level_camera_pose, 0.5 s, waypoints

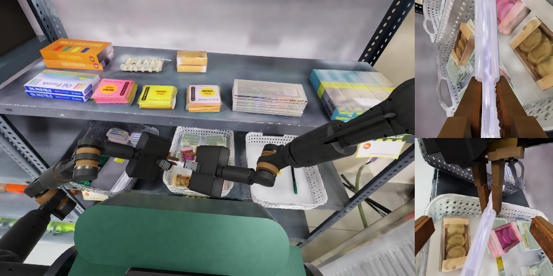R -52 548 392, -72 50 47, 21 -49 84, 71. L -94 576 431, 70 64 32, -43 73 -54, 8. Camera 697, 3 72 69, 100 -4 0
R487637348428550547521451584071 L477644358570564532457573446008

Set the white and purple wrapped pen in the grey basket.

R487637348428550547521451584072 L461640369559561553500566425000
